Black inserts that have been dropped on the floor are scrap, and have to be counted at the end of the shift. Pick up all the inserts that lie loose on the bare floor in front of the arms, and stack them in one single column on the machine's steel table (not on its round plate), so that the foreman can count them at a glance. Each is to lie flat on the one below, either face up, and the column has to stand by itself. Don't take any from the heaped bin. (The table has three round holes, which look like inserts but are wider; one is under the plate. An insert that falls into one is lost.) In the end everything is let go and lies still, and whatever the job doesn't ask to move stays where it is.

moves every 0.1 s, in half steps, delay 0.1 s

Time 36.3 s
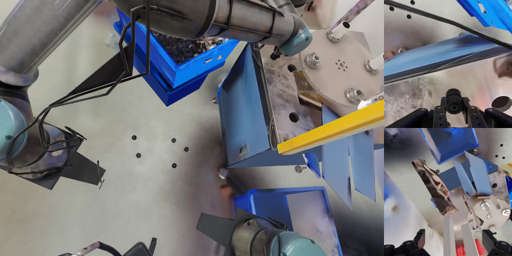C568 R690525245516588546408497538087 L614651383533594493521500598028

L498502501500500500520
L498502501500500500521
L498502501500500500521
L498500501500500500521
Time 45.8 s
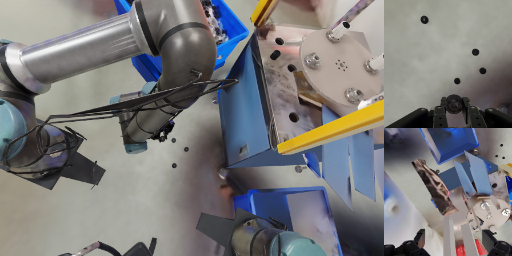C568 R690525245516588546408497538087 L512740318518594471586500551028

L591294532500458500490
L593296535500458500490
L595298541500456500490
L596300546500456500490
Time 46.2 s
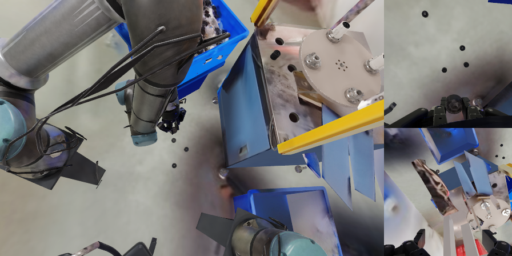C568 R690525245516588546408497538087 L525712322523594475574500567028

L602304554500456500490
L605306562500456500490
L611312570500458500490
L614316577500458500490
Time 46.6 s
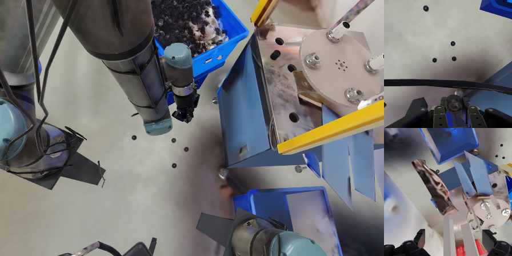C568 R690525245516588546408497538087 L536692328526594479563500578028

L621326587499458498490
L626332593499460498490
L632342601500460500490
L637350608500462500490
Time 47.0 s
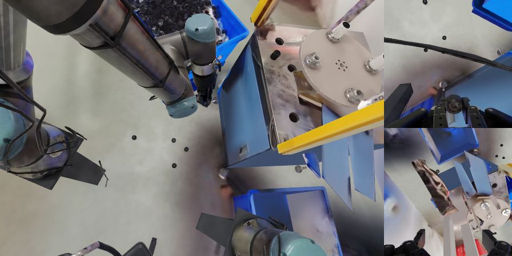C568 R690525245516588546408497538087 L552669339530594484547500589028

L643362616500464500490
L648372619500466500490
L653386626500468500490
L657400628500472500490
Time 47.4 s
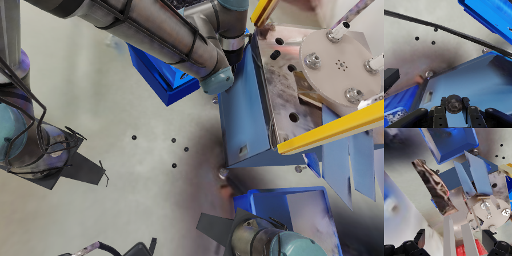C568 R690525245516588546408497538087 L568655351532594488535500594028

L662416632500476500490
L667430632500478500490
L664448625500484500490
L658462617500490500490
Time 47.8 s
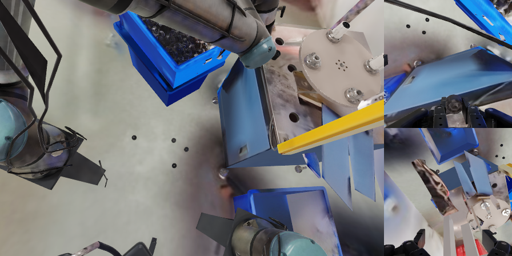C568 R690525245516588546408497538087 L587644367533594491524500597028

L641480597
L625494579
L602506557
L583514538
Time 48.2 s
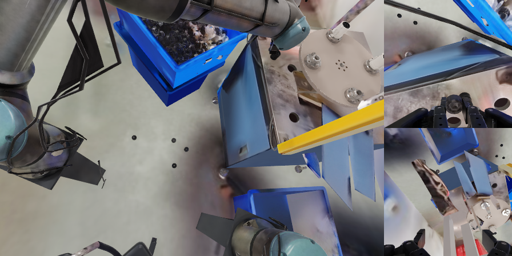C568 R690525245516588546408497538087 L607641380533594492521500598028

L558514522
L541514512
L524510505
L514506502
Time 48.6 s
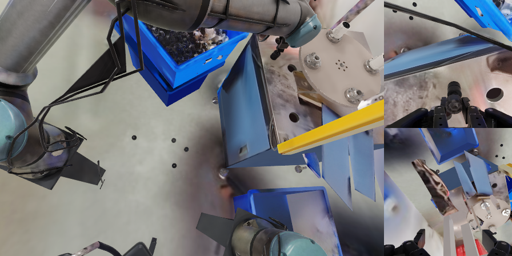C568 R690525245516588546408497538087 L614643383533594492521500598028

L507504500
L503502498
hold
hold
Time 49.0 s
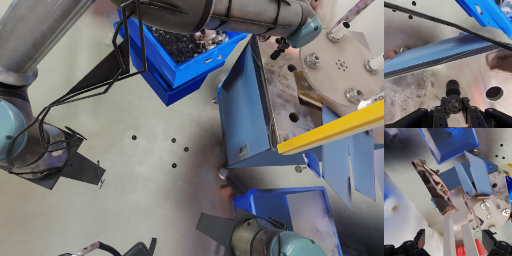C568 R690525245516588546408497538087 L614643383533594492521500598028

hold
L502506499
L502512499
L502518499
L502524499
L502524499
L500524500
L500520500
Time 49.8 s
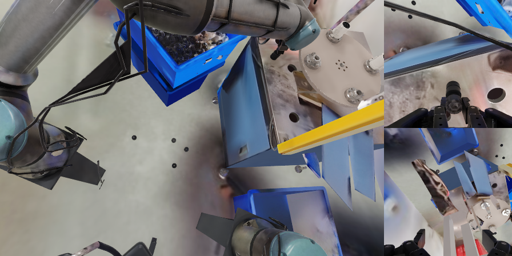C568 R690525245516588546408497538087 L615646383533594492521500598028

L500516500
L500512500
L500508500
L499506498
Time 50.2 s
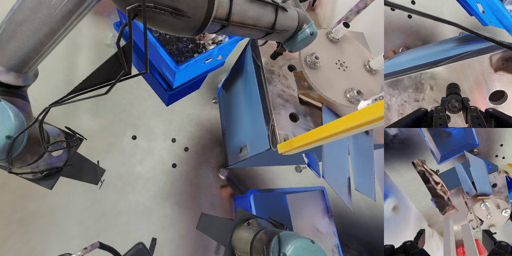C568 R690525245516588546408497538087 L615647383533594492521500598028

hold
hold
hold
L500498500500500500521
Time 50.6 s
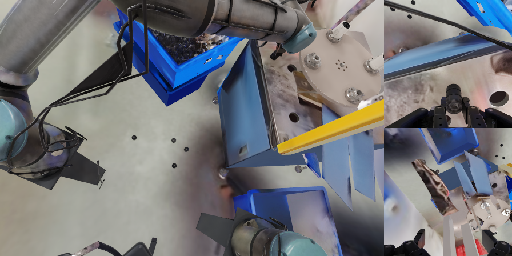C568 R690525245516588546408497538087 L615648383533594492521500598028

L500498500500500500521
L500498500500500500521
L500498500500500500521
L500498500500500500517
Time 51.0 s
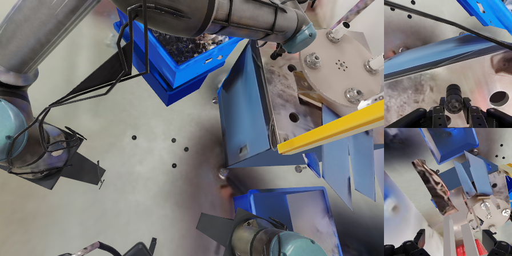C568 R690525245516588546408497538087 L615648383533594492521500598045

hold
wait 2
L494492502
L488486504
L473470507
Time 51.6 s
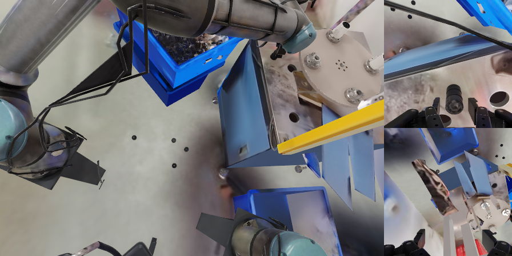C568 R690525245516588546408497538087 L614648383533594492521500598048

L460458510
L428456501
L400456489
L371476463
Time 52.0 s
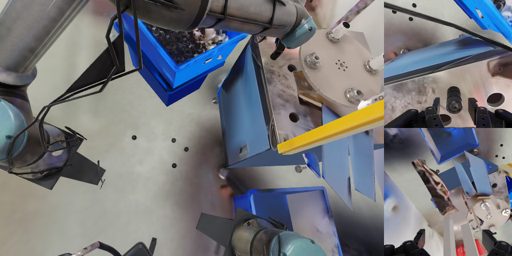C568 R690525245516588546408497538087 L608644383533594492521501598048

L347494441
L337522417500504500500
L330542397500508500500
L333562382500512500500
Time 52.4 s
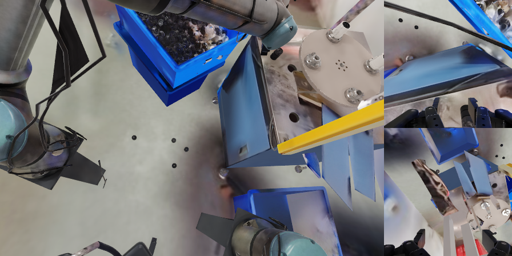C568 R690525245516588546408497538087 L593643377533594492521501598048

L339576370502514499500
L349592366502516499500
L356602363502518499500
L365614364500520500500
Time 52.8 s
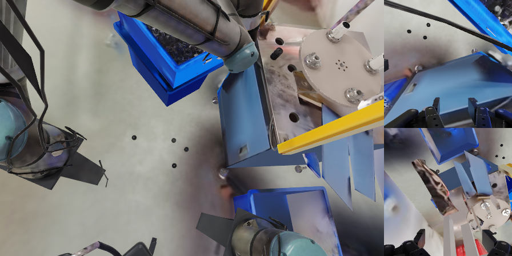C568 R690525245516588546408497538087 L572653360533594491527500596048

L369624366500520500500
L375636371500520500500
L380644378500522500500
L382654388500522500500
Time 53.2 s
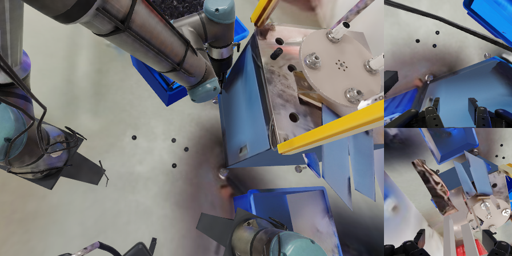C568 R690525245516588546408497538087 L557669344532594488535500594048

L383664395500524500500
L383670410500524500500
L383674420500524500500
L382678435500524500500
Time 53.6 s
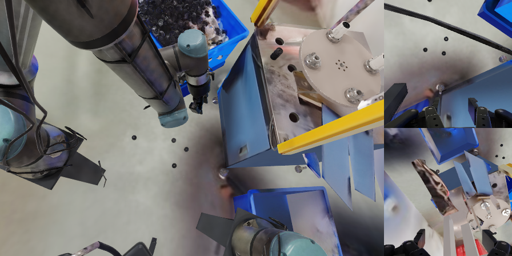C568 R690525245516588546408497538087 L543689332530594485544500590048

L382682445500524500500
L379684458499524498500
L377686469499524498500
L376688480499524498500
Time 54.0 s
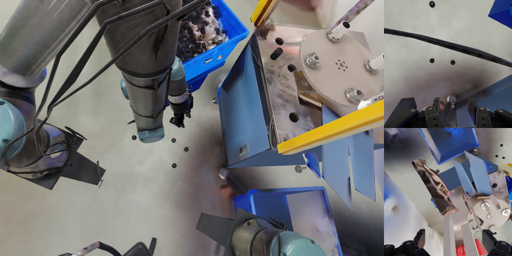C568 R690525245516588546408497538087 L529711326529594482553500585048

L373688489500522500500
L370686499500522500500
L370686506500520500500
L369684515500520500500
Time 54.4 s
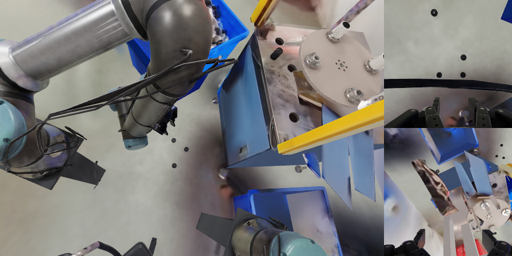C568 R690525245516588546408497538087 L514733325527594479561500580048

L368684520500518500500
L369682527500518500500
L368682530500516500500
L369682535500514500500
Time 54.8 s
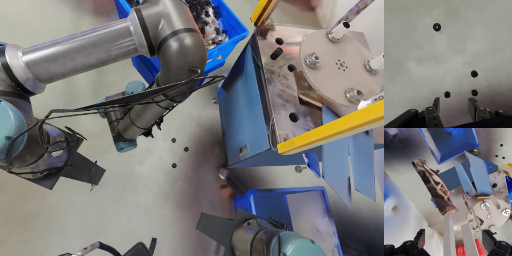C568 R690525245516588546408497538087 L499755328525594477567500575048

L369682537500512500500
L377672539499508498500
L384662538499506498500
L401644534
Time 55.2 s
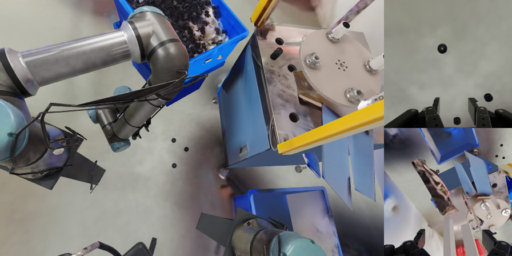C568 R690525245516588546408497538087 L485774332524594476570500572048

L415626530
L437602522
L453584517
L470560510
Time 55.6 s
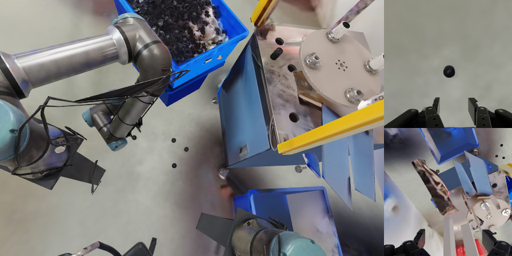C568 R690525245516588546408497538087 L474791336524594475571500571048

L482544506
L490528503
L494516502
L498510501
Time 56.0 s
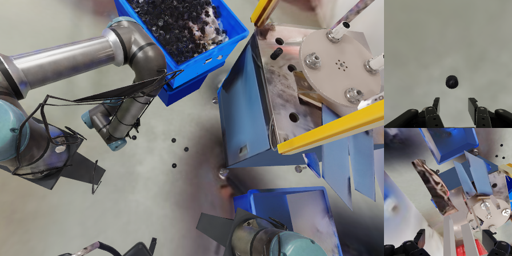C568 R690525245516588546408497538087 L472796337524594475571500571048

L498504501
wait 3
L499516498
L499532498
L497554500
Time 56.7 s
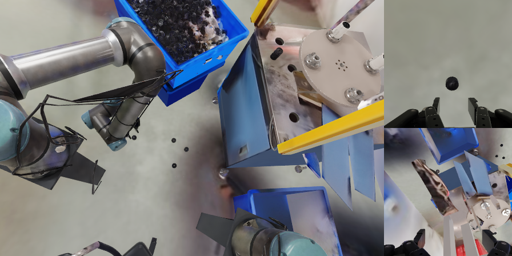C568 R690525245516588546408497538087 L472797337524594475571500571048

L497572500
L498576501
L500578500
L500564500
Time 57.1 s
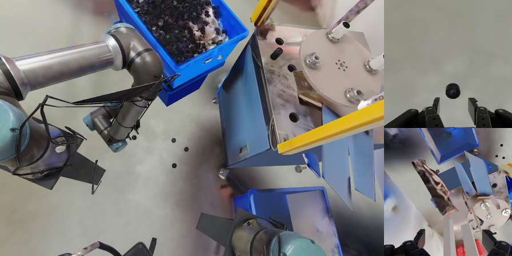C568 R690525245516588546408497538087 L472805337524594475571500571048

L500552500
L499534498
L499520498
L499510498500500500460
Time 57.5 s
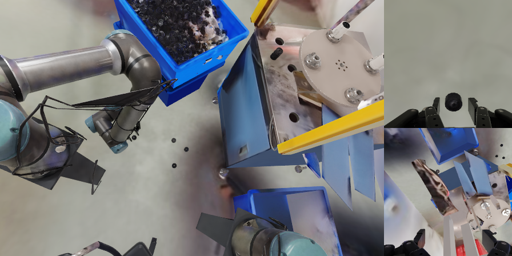C568 R690525245516588546408497538087 L472811337524594475571500571048

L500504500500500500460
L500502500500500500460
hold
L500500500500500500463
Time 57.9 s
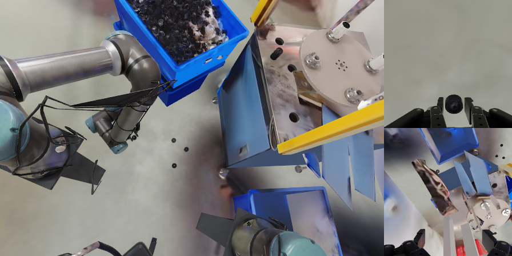C568 R690525245516588546408497538087 L472812337524594475571500571027

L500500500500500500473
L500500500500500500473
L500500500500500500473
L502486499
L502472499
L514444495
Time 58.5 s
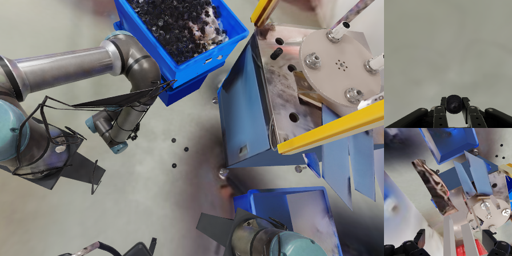C568 R690525245516588546408497538087 L472811337524594475571500571027

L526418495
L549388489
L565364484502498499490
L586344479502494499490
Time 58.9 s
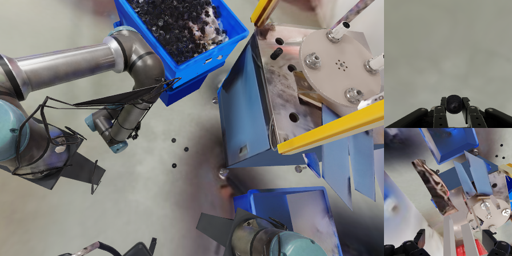C568 R690525245516588546408497538087 L475801336524594475571500571027

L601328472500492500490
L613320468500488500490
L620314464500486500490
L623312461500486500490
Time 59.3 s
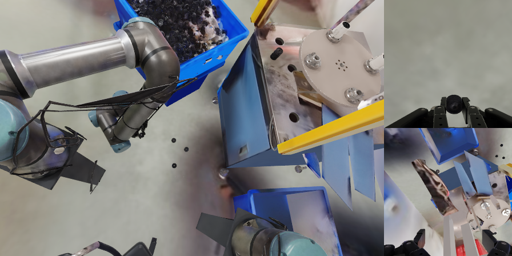C568 R690525245516588546408497538087 L487781333525594476568500574027

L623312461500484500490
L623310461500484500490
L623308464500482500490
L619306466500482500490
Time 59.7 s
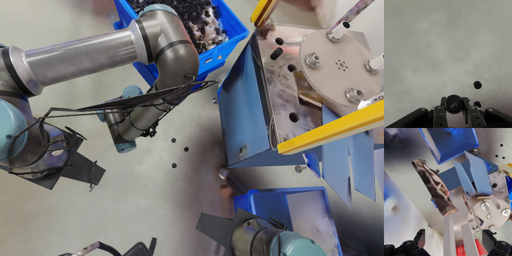C568 R690525245516588546408497538087 L503758329527594478563500578027

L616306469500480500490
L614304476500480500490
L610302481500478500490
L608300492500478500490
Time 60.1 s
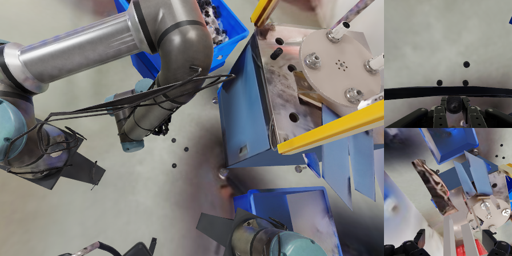C568 R690525245516588546408497538087 L515738326528594480557500582027

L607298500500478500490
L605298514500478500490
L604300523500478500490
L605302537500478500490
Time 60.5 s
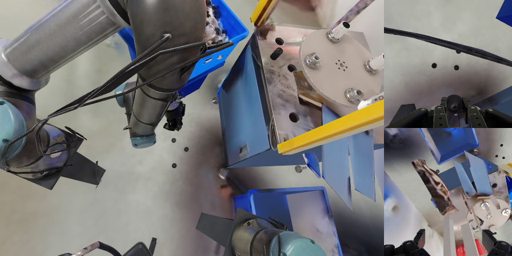C568 R690525245516588546408497538087 L530712326530594483548501588027

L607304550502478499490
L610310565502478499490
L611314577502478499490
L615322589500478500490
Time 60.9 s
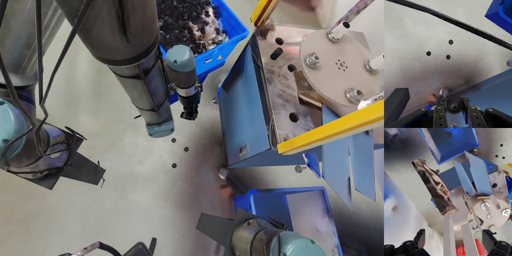C568 R690525245516588546408497538087 L543689332531594486540500592027

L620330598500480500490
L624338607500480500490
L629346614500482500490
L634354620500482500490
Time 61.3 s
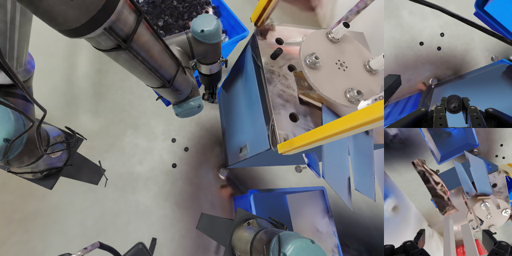C568 R690525245516588546408497538087 L558670344532594489532500595027

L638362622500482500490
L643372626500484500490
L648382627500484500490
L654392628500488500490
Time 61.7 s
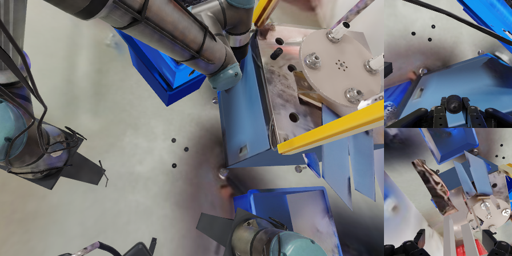C568 R690525245516588546408497538087 L573655357533594491526500596027

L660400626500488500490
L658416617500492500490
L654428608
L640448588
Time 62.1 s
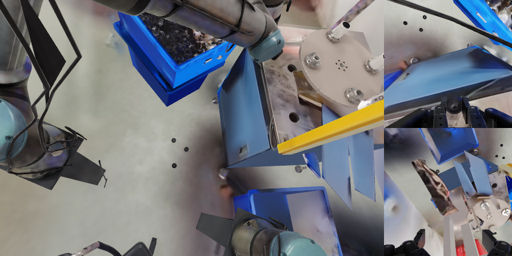C568 R690525245516588546408497538087 L594642373533594492521500598027

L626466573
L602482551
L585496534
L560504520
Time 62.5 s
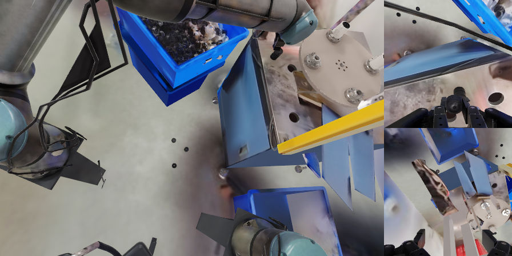C568 R690525245516588546408497538087 L609638382533594493521500598027

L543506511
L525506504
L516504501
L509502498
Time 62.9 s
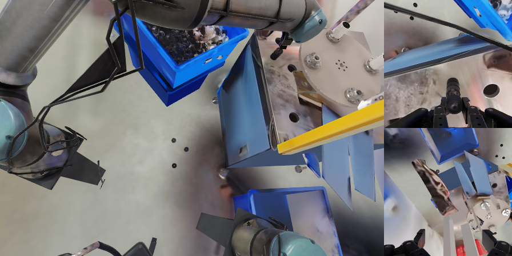C568 R690525245516588546408497538087 L613639383533594492521500598027

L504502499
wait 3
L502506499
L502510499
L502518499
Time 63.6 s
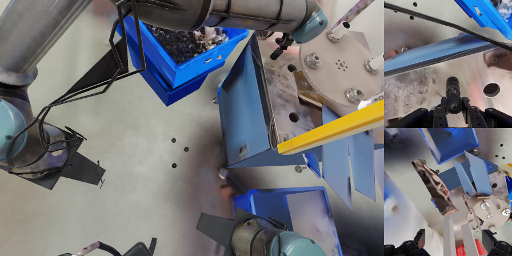C568 R690525245516588546408497538087 L614640383533594492521501598027

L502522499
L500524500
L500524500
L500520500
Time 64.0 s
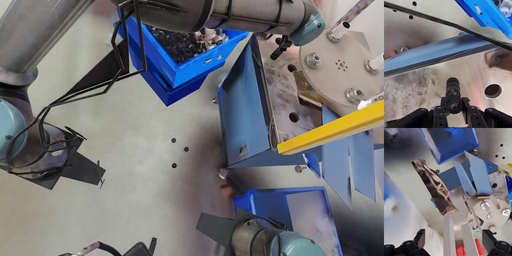C568 R690525245516588546408497538087 L615642383533594493521500598027

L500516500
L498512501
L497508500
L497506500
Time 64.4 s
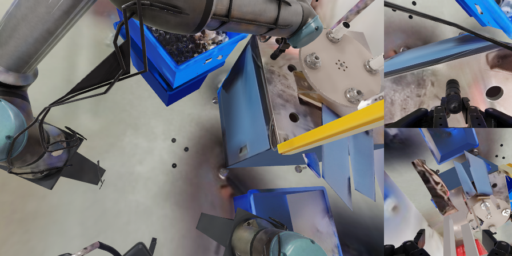C568 R690525245516588546408497538087 L615644383533594493521500598027

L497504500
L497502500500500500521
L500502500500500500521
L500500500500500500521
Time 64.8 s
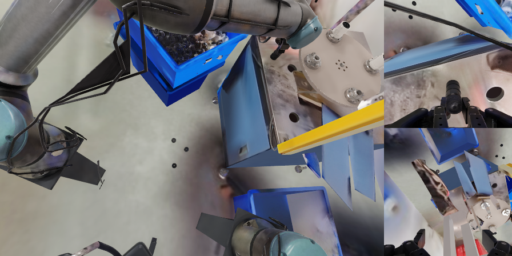C568 R690525245516588546408497538087 L614644383533594493521500598027

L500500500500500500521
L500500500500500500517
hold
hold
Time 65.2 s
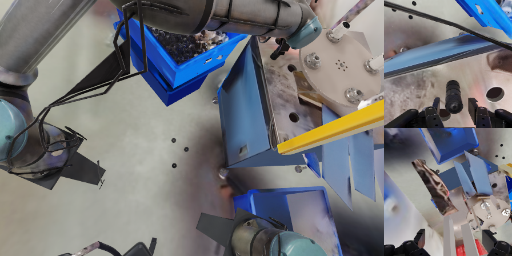C568 R690525245516588546408497538087 L614644383533594493521500598048

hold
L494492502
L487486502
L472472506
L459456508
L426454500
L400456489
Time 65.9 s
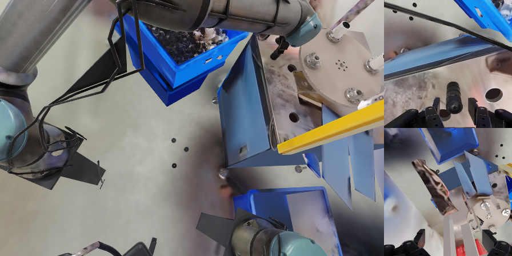C568 R690525245516588546408497538087 L611641383533594493521500598048

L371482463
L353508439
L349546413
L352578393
